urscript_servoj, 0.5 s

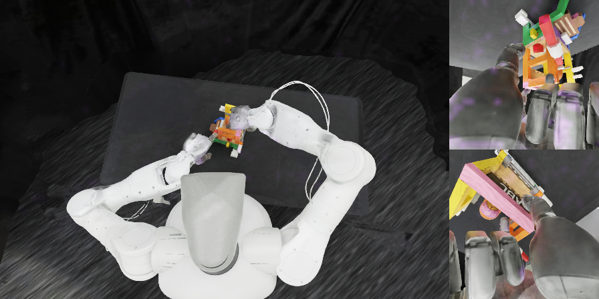R joints 121 -30 -47 93 -114 -12 22, 476 -79 225, 32 -9 -94, -27 -96 0, 37, tips -47 -73 199, -46 -120 200, -24 -78 98, -3 -82 92, 18 -87 80. L joints 46 -56 25 133 -116 24 -39, 388 46 217, 34 -20 -92, 90 -19 38, 56, tips -51 61 200, -50 127 200, -25 75 101, -5 78 96, 15 80 86. Camera 42 -27 1288, 30 1 -96, 2 -100 -1
servoj([2.1126, -0.5255, -0.8213, 1.6279, -1.9838, -0.2066, 0.3848]) # right
rq_move(156) # right
set_thumb([-0.047, -0.073, 0.199]) # right
set_index([-0.046, -0.120, 0.200]) # right
set_middle([-0.024, -0.078, 0.098]) # right
set_ring([-0.003, -0.082, 0.092]) # right
set_little([0.018, -0.087, 0.080]) # right
servoj([0.7972, -0.9767, 0.4388, 2.3161, -2.0264, 0.4130, -0.6864]) # left
rq_move(105) # left
set_thumb([-0.051, 0.061, 0.200]) # left
set_index([-0.050, 0.127, 0.200]) # left
set_middle([-0.025, 0.075, 0.101]) # left
set_ring([-0.005, 0.078, 0.096]) # left
set_little([0.015, 0.080, 0.086]) # left

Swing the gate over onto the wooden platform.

servoj([2.1273, -0.5028, -0.8586, 1.6356, -1.9650, -0.2306, 0.3585]) # right
rq_move(200) # right
set_thumb([-0.044, -0.079, 0.197]) # right
set_index([-0.042, -0.111, 0.198]) # right
rq_move(96) # left
set_little([0.015, 0.081, 0.086]) # left
